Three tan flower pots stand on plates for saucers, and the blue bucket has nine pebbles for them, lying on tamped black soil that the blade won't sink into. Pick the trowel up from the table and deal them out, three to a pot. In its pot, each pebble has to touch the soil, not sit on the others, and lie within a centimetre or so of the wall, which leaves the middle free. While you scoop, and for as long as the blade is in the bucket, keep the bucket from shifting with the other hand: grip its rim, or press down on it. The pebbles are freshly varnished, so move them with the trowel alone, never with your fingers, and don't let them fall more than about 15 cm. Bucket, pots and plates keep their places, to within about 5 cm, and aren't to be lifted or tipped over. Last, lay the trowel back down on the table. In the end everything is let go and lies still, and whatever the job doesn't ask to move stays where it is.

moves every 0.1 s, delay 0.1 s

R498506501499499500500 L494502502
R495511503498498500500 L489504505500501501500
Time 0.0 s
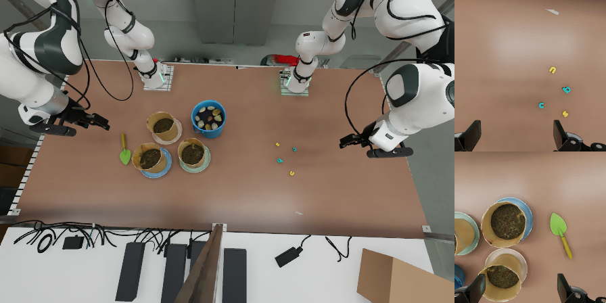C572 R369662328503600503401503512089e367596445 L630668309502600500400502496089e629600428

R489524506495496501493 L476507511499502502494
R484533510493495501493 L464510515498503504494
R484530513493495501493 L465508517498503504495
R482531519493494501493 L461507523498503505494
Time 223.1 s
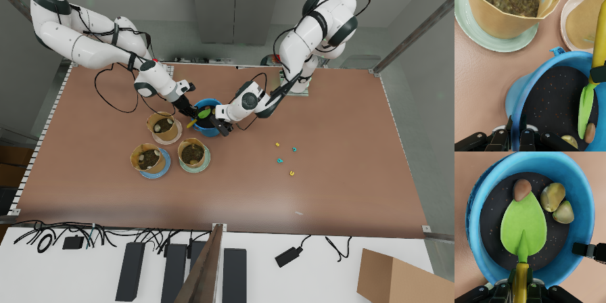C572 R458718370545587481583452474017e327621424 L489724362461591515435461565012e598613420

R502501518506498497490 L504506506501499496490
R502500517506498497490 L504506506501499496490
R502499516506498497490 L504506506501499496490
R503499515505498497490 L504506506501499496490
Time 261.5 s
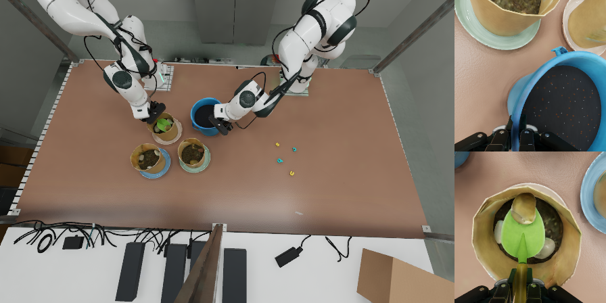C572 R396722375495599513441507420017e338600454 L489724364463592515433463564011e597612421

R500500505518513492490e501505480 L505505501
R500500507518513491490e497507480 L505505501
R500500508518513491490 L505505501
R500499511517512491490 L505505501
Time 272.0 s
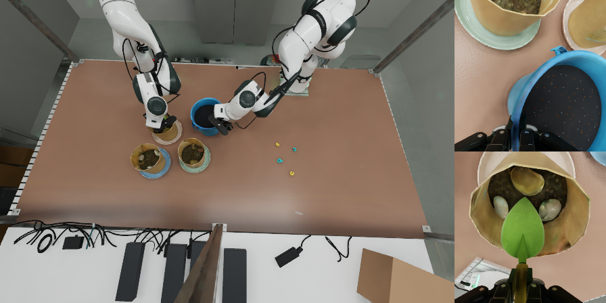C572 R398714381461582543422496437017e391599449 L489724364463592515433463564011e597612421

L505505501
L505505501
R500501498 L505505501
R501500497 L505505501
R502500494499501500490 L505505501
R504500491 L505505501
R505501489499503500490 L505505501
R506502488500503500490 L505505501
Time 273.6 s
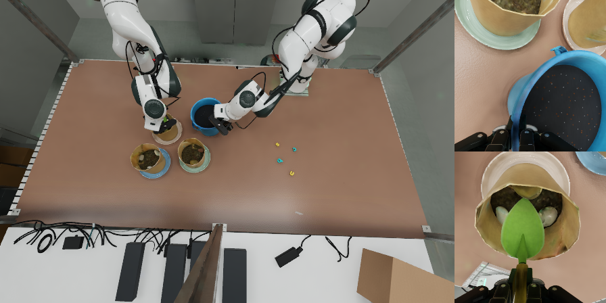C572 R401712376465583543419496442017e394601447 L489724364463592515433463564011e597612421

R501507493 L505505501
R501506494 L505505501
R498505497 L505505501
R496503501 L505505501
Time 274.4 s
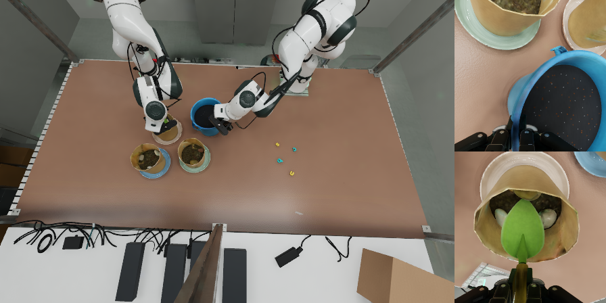C572 R401712375464583543419495441017e394601448 L489724364463592515433463564011e597612421

R487466535489500493490 L505505501
R490466545487500488490 L505505501
R496474556485499482490e317500527 L505505501
R501483562483497479490e317520533 L505505501
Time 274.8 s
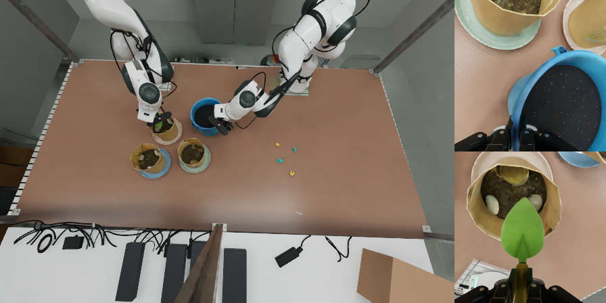C572 R396702379462586534420487441017e374596453 L489724364463592515433463564011e597612421

R505493555486496480490 L505505501
R507498555485495480490 L505505501
R507502549484495482490 L505505501
R507505541484495485490 L505505501
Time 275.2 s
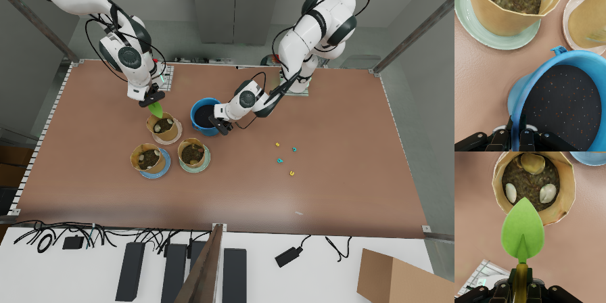C572 R395695393476595522420494441017e335600462 L489724364463592515433463564011e597612421

R507507537485495486490 L505505501
R507507531486495487490 L505505501
R507507527487496488490 L505505501
R507507523488497489490 L505505501
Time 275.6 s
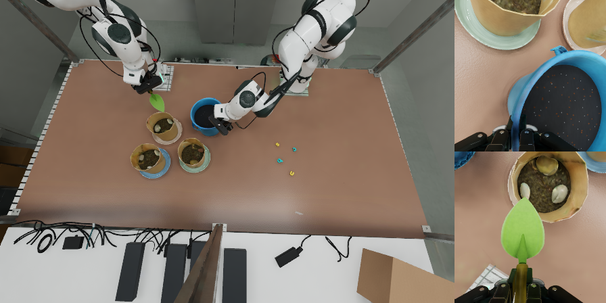C572 R396694402486598511421496439017e318609473 L489724364463592515433463564011e597612421

R507507520490497491490 L505505501
R507508516491497492490 L505505501
R507508514491498493490e469535512 L505505501
R508508514491498493490e470535510 L505505501
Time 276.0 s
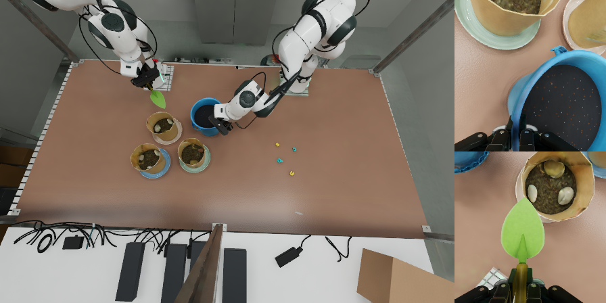C572 R396694406493600506422498437017e309616479 L489724364463592515433463564011e597612421

R508507514491498493490 L505505501
R509507514492497493490 L505505501
R508507511493498495490 L505505501
R507507508493499496490 L505505501
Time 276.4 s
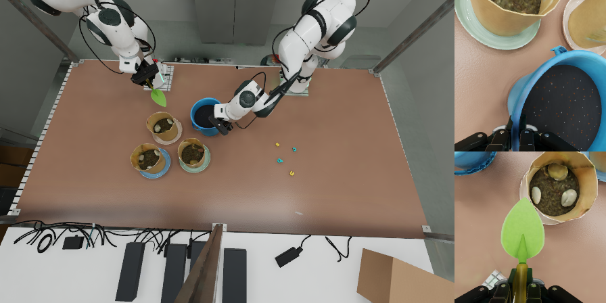C572 R396694409498600502423500436017e305622481 L489724364463592515433463564011e597612421

R507508506494499497490 L505505501
R507508504494499498490 L505505501
R507508504495499498490 L505505501
R507508504495499498490 L505505501
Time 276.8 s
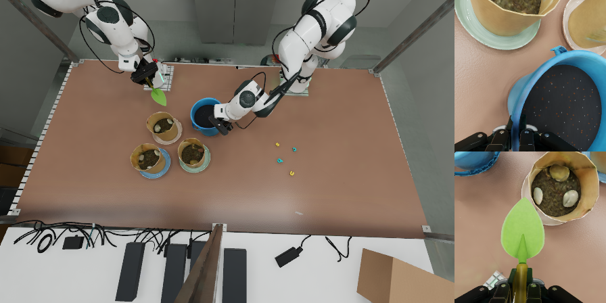C572 R396694409499600501423500436017e303625483 L489724364463592515433463564011e597612421

R506507504496499498490 L505505501
R505505504497499499490 L505505501
R503502503 L505505501
L505505501
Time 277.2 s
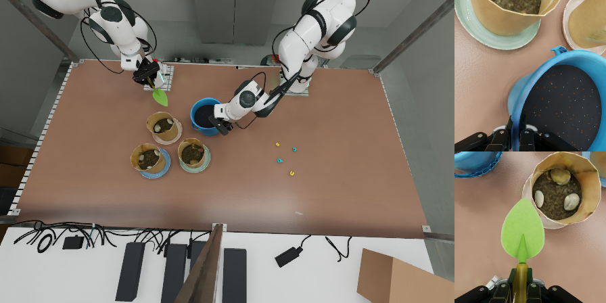C572 R397696410500600497424498436017e301627483 L489724364463592515433463564011e597612421

L505505501
R500499498 L505505501
L505505501
L505505501
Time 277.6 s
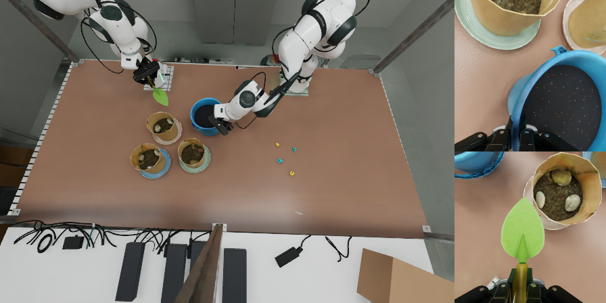C572 R398696411501600496424498435017e301628484 L489724364463592515433463564011e597612421

L505505501
L505505501
L505505501
L505505501
L505505501
L505505501
L505505501
L505505501
L505505501
L505505501
L505505501
L505505501
L505505501
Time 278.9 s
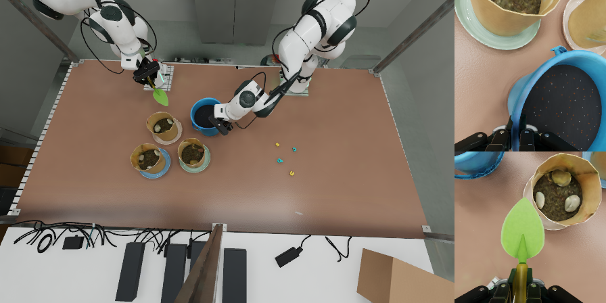C572 R398696410501600496424498435017e301627483 L489724364463592515433463564011e597612421

L505505501
L505505501
L505505501
L505505501
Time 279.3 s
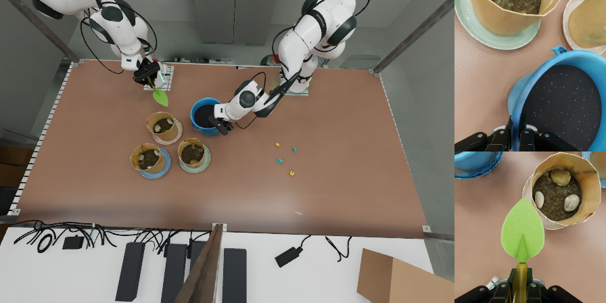C572 R398696410500600497424498435017e301626482 L489724364463592515433463564011e597612421

R506498500499499500490 L505505501
R511497499498498500490 L505505501
R525496496496495502490 L505505501
R538495492494493504490 L505505501
R534496492494494504490e517475465 L505505501
R538498489493494505490e525470460 L505505501
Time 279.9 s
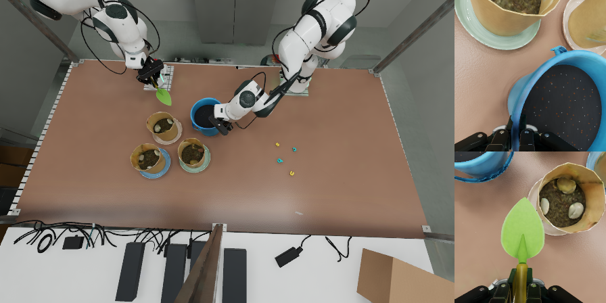C572 R404695410500600494427496432017e303624478 L489724364463592515433463564011e597612421

R541499488493494505490 L505505501
R545499487493493504490 L505505501
R547500486492493505490 L505505501
R548502484492492506490 L505505501
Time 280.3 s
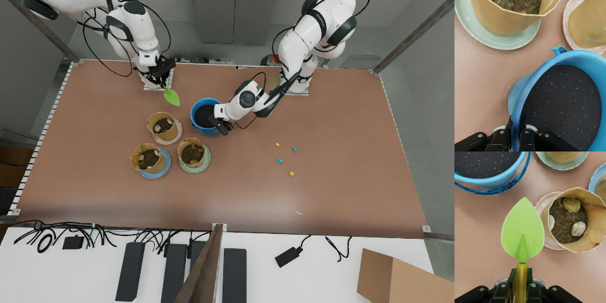C572 R415694408496599487433488427017e310616467 L489724364463592515433463564011e597612421

R547502484491493506490e550466472 L505505501
R547503484491493506490e553468474 L505505501
R548503484491493505490 L505505501
R547504484492493504490 L505505501
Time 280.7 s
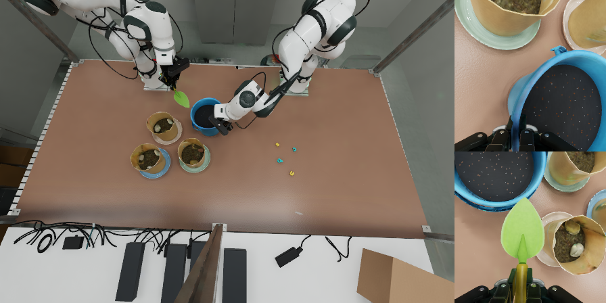C572 R429694404492597478441477422017e324606458 L489724364463592515433463564011e597612421

R547506483492493504490 L505505501
R546509482491493504490 L505505501
R539509483492494504490 L505505501
R535513485493495504490 L505505501
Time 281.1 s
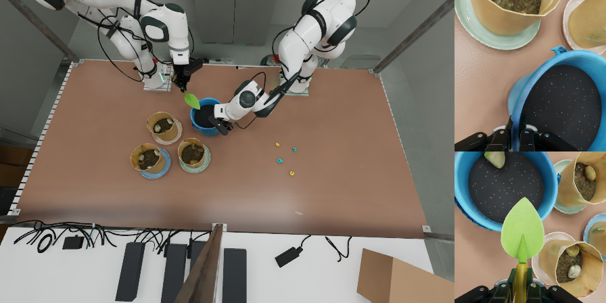C572 R443696401490595470449469420017e339599455 L489724364463592515433463564011e597612421

R530515485494496503490 L505505501
R526515486495497502490 L505505501
R518512488496498501490 L505505502
R514510489497499500490 L505505501
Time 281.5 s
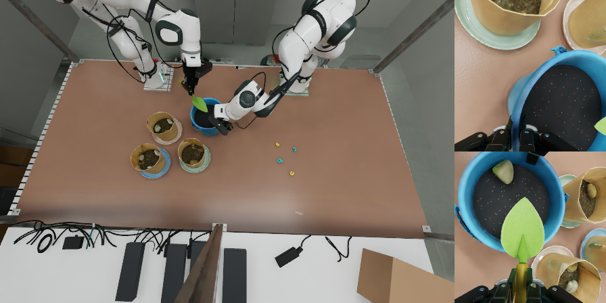C572 R452700399488592464455462419017e353595455 L489724364463592515433463564011e597612421

R512509490498499500490e516498498 L505505501
R510508491498499499490 L505505502
R509508492 L505505502
R508507493 L505505502
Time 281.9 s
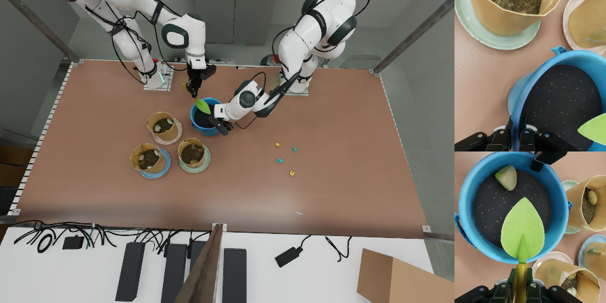C572 R456703398487591461458459419017e359594455 L489724364463592515433463564011e597612421

R506506493499500498490 L505505502
R505506493 L505505502
R506507493498500499490 L505505502
R505506493 L505505501
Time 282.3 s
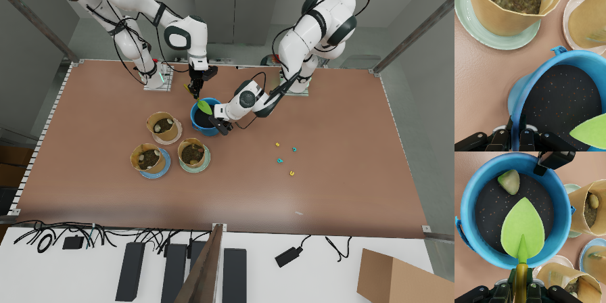C572 R458705397487591460459459419017e362594455 L489724364463592515433463564011e597612421

R504504493 L505505502
R502503493 L505505502
R501501494 L505505502
R500501494 L505505502
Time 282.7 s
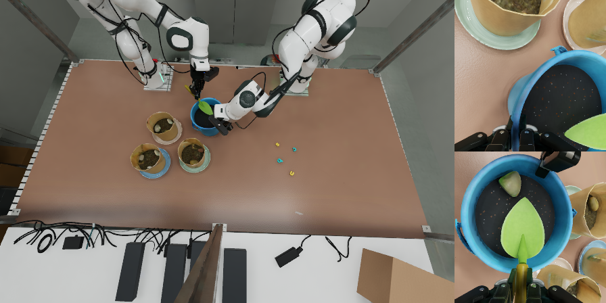C572 R459706397486590459460457419017e364594456 L489724364463592515433463564011e597612421

R500501495500502497490 L505505502
R499501495 L505505502
R499500497 L505505502
L505505502
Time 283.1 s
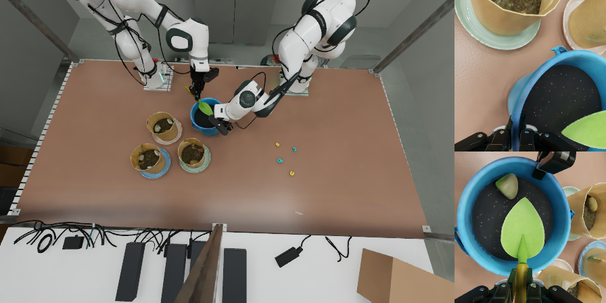C572 R459706396487590459458458420017e365594456 L489724364463592515433463564011e597612421

L505505502
L505505502
L505505502
L505505502
L505505502
L505505502
L505505502
R499500502 L505505502
R499500502 L505505502
R499500502 L505505502
R499500502 L505505502
R499501502 L505505502
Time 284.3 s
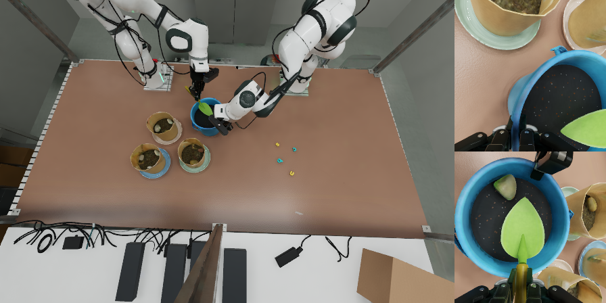C572 R459706395488590459458458420017e364594456 L489724364463592515433463564011e597612421

R499501502 L505505502
R499501502 L505505502
L505505502
L505505502
L505505502
L505505502
R500504500 L505505502
R501509499 L505505502
R501517498500499501490 L505505502
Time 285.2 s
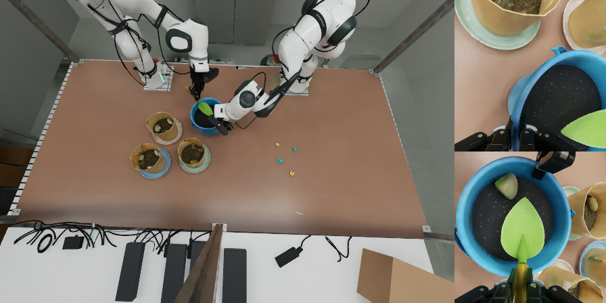C572 R459707396488590459458458419017e364594456 L489724363463592515433463564011e597612421

R502524496 L505505502
R502526495 L505505502
R502526493499501503490 L505505502
R503520492499502506490 L505505502
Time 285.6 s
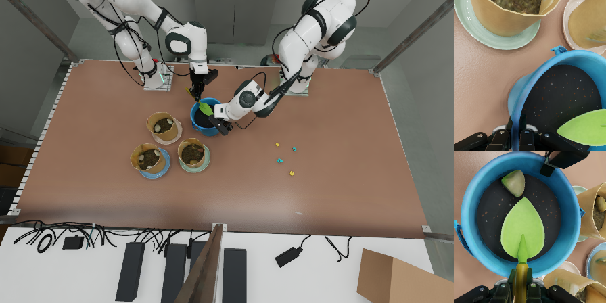C572 R459711397490591461458460418017e365594456 L489724363463592515433463564011e597612421

R503514492500504508490 L505505502
R505509493501505510490 L505505502
R507505492503506511490 L505505502
R511504492502504510490 L505505502
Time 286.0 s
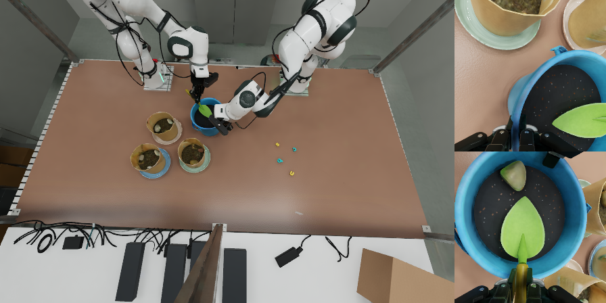C572 R458715397486592462457460419017e370593457 L489724363463592515433463564011e597612421

R513505492500503509490 L505505502
R517508493498502506490 L505505502
R520509495496501503490 L505505502
R523510495496501501490 L505505502
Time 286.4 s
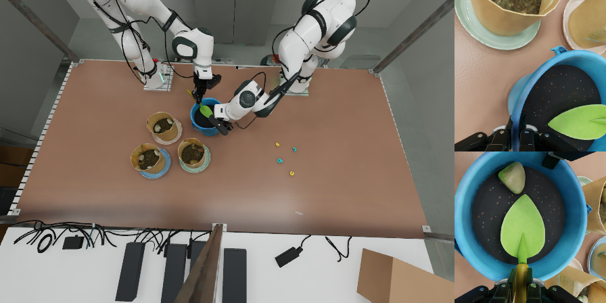C572 R460715396482591463457459420017e376593459 L489724363463592515433463564011e597612421

R524510496496502500490 L505505502
R521509495496502500490 L505505502
R520507494496502501490 L505505502
R520506494497501501490 L505505502
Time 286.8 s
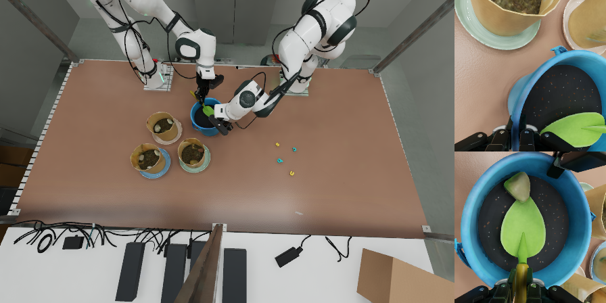C572 R464717396484591461456458421017e380594460 L489724363463592515433463564011e597612421

R520505494497501502490 L505505502
R520504494498502502490 L505505502
R520504495498502502490 L505505502
R520503495498502502490 L505505502
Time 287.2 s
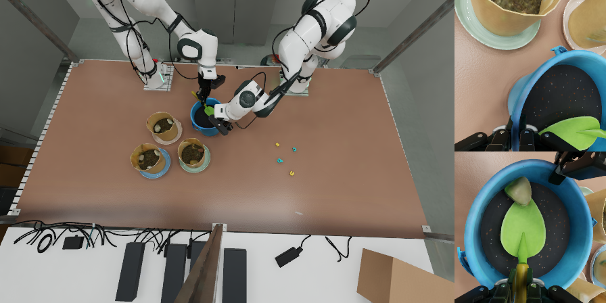C572 R466717396484590460456457421017e382594461 L489724363463592515433463564011e597612421

R518503495 L505505502
R516503496 L505505502
R514503496 L505505502
R512503496 L505505502
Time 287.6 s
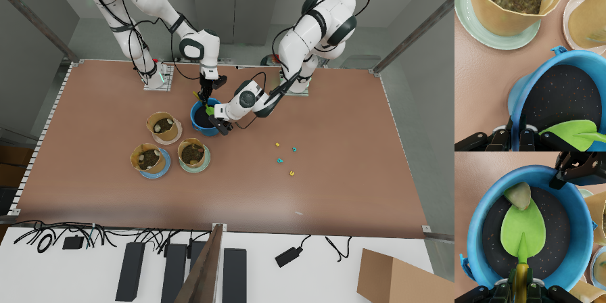C572 R468717396484590459455456422017e385594462 L489724363463592515433463564011e597612421

R512503496 L505505502
R510503496 L505505502
R507503495 L505505502
R502503496 L505505502
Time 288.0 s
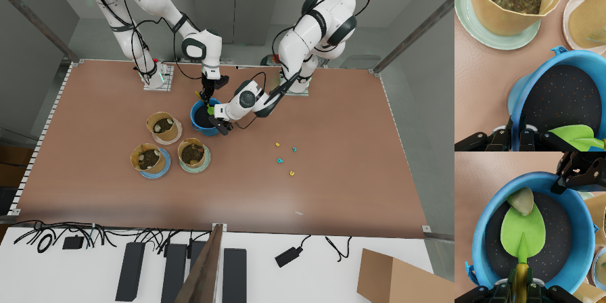C572 R471717396484590459454456423017e388595463 L489724363463592515433463564011e597612421

R498503496 L505505502
R496502497 L504505503
R495502498 L503504504
R495502499 L502504505
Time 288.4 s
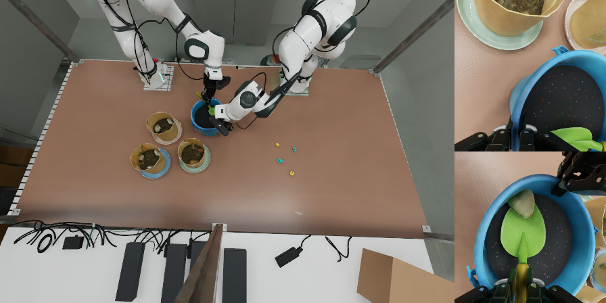C572 R472718395483589458454455423017e390596464 L490725363463592514433463564010e597612420

R495502499 L502504505
R495502499 L502504505
R496502500 L502504505
R496502500 L502504505
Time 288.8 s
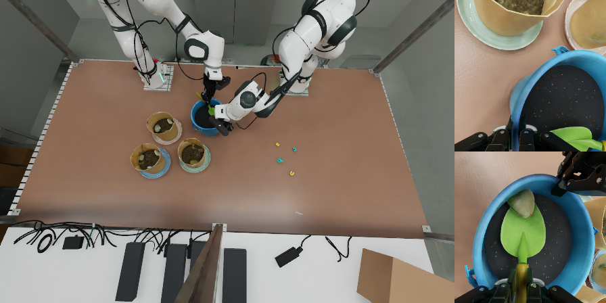C572 R472718394482589458455455423017e390596464 L490725363463592514433463564010e597612420

R497502501 L502504505
R497502502 L502504505
R497502502 L502504505
R497502502 L502504505
R497501502502501498490 L502504505
R498501502504502496490 L502504505
R498501503506504492490 L502504505
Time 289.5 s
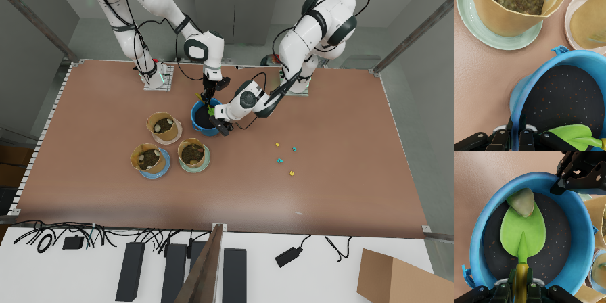C572 R471718394482589458455455423017e390596464 L490725363463592514433463564010e597612421

R498499503509505489490 L502504505
R497498504510506486490 L503504504
R498498506512505485490 L503504504
R498497507512505484490 L503504504
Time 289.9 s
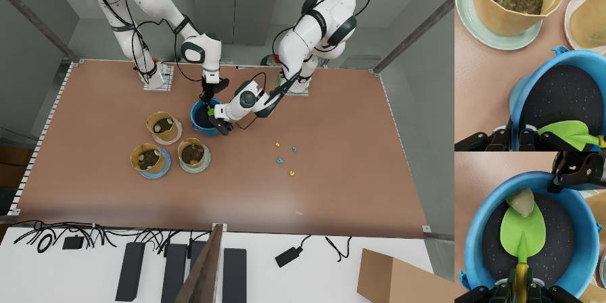C572 R471719393487593465447463423017e389595462 L489725363463592514433463564010e597612421

R497496508512505483490 L503504504
R497496509512505483490 L503504503
R497496511512505483490 L503504503
R497495512513505484490 L503504503
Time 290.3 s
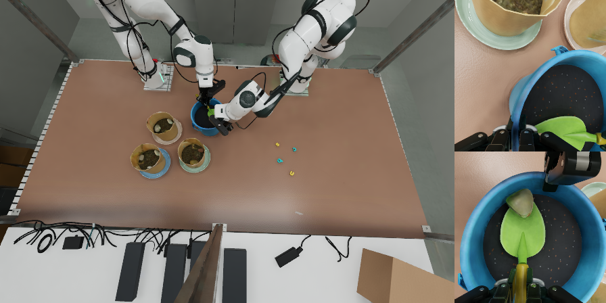C572 R471719393498597474438479424017e383594460 L489725363463592514433463565010e597612421

R498495512513505484490 L503505503
R498494513512504484490 L504505503
R498494513511504484490 L504505503
R498494515506502486490 L504505503
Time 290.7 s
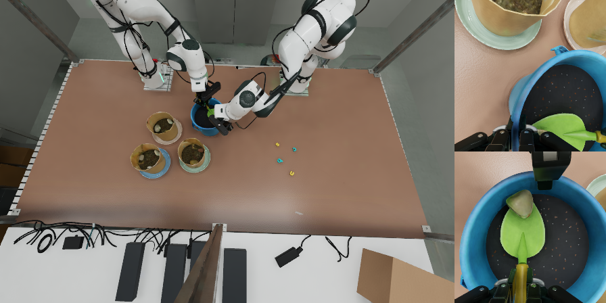C572 R471719392510598484431495428017e378594457 L489725363463592514433463565010e597612421

R498493516502500487490 L504505503
R498493517498498488490 L504505503
R498493517495498489490 L504505502
R498490517494498491490 L504505502
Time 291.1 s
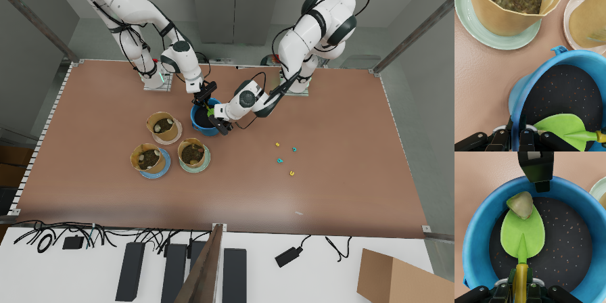C572 R471719392521596483430503428017e372594456 L489725363463592514433463565010e597612421

R498487516494498492490 L505505502
R496477516495498495490 L505505501
R494468515495499496490 L505505501
R493462513497499497490 L505505501
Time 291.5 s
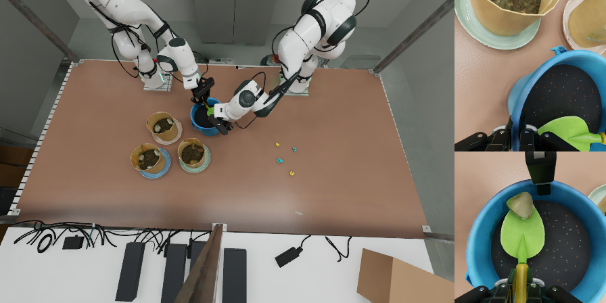C572 R470718394525594477431500427017e367594456 L489724364463592514433463565011e597612421

R491458510498499497490 L505505501
R492465508499499497490 L505505501
R495473506499500497490 L505505501
R497480505498500497490 L505505501
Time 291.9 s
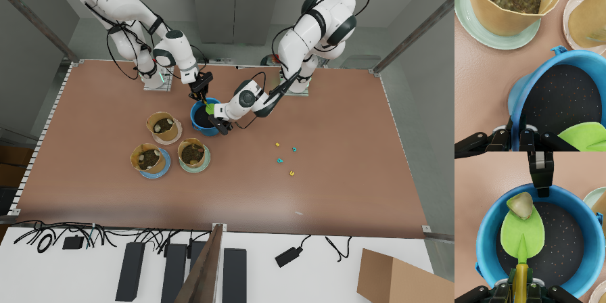C572 R468711396525594476432500427017e360594457 L489724364463592514433463565011e597612421

R498485505498500498490e478504498 L505505501
R499487505e480503498 L505505501
R499487505 L505505501
R500488506 L505505501
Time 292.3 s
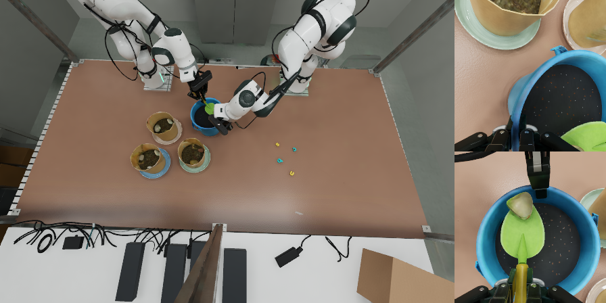C572 R467710395525594475432499427017e357594456 L489724364463592514433463565011e597612421

R500490506 L505505501
R500494504 L505505501
R500498503 L505505501
L505505501
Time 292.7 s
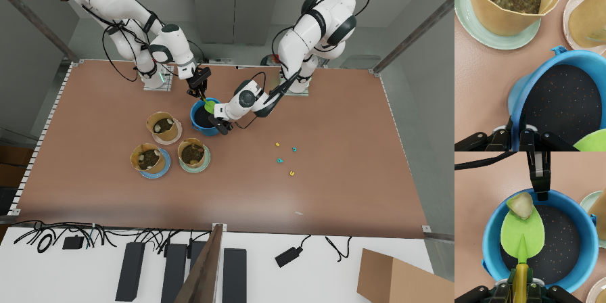C572 R467706397527593475432500427017e353595456 L489724364463592514433463565011e597612421

R501503499 L505505501
R501503498 L505505501
R501502497 L505505501
R501502497 L505505501
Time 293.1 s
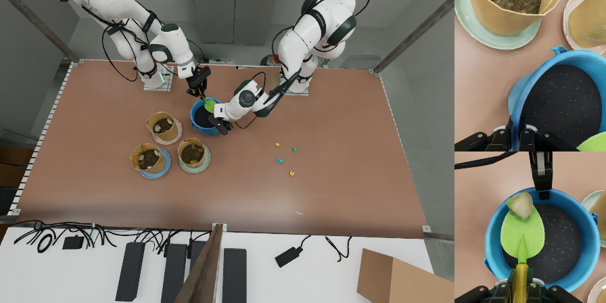C572 R467706398527593475432501427017e352595456 L489724364463592514433463565011e597612421

R501502497 L505505501
R501502497 L505505501
R502502497 L505505501
R502501497 L505505501
R502501497 L505505501
R502501497 L505505501
R502501497 L505505501
R502500497 L505505501
R502499497 L505505501
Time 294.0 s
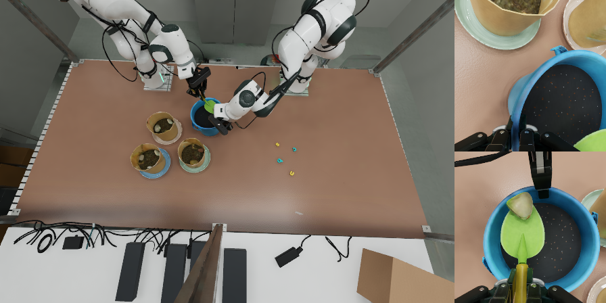C572 R467707398527593475432500427017e352595456 L489724364463592514433463565011e597612421

R503499498 L505505501
R502499499 L505505501
L505505501
L505505501
